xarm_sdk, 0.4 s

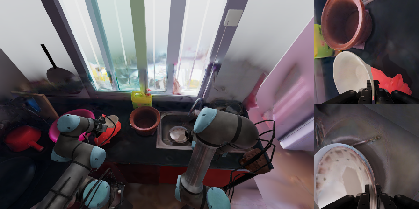R 481 -256 78, 22 16 -96, -79 -55 -27, 13. L 345 360 420, 51 -9 -86, -84 15 -52, 7. Camera -99 0 1113, 70 3 -72, 5 -100 1
right.set_servo_cartesian([480.9, -256.1, 78.2, -164.3, 0.2, -54.9])
right.set_gripper_position(124)
left.set_servo_cartesian([345.4, 360.3, 420.0, -149.0, -0.1, -99.9])
left.set_gripper_position(64)

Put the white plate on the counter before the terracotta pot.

right.set_servo_cartesian([482.2, -255.6, 96.9, -156.3, 0.0, -54.9])
right.set_gripper_position(1)
left.set_servo_cartesian([345.4, 360.3, 420.0, -149.0, -0.1, -99.8])
left.set_gripper_position(0)
